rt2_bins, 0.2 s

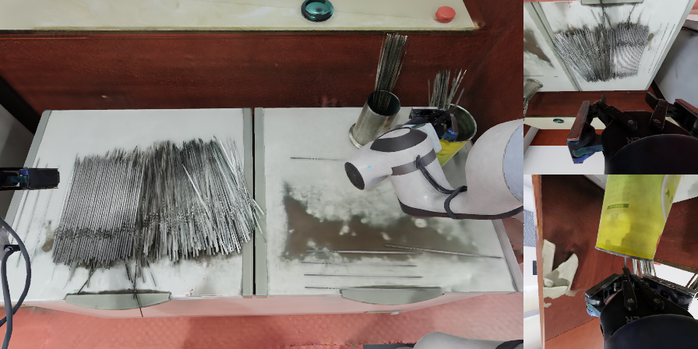R 592 -488 256, 56 -82 -9, 79 56 -23, 3. L 347 397 402, 48 -2 -88, 1 100 -2, 88. Camera 79 6 918, 46 -2 -89, -2 -100 1

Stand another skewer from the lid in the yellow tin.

0 128 128 128 127 127 129 255 128 128 128 128 128 128 0
